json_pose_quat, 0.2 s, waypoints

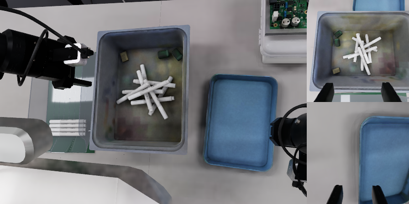R 169 -323 97, 1 23 -97, 4 97 23, 41. L 295 159 253, 3 -50 -86, -100 -5 -1, 67. Camera 134 -186 856, 13 26 -96, 7 -96 -26
{"right": {"position": [0.169, -0.323, 0.097], "rotation": [0.004, 0.022, 0.993, 0.114], "gripper": 0.041}, "left": {"position": [0.295, 0.159, 0.253], "rotation": [0.176, 0.699, -0.666, 0.192], "gripper": 0.067}}

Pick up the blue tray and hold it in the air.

{"right": {"position": [0.171, -0.308, 0.054], "rotation": [-0.001, 0.022, 0.993, 0.116], "gripper": 0.030}, "left": {"position": [0.259, 0.133, 0.206], "rotation": [0.157, 0.700, -0.677, 0.165], "gripper": 0.034}}
